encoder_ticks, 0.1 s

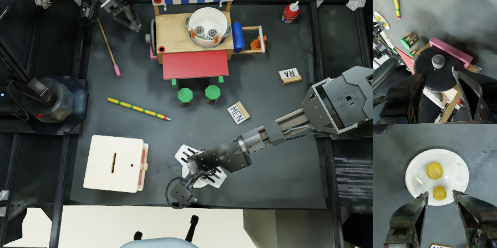R joints 22 36 -12 0 64 -31, -192 -9 25, 0 1 -100, 58 82 1, 37. L joints 67 14 20 135 -81 70, 235 196 127, -52 -54 -66, 77 5 -64, 39. Camera -239 26 818, 22 1 -97, 2 -100 -1
2302,2462,1910,2045,2780,1694,37,2808,2213,2271,3582,1121,2842,39

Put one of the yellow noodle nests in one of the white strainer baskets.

2301,2465,1914,2047,2779,1694,38,2808,2213,2271,3582,1121,2842,39
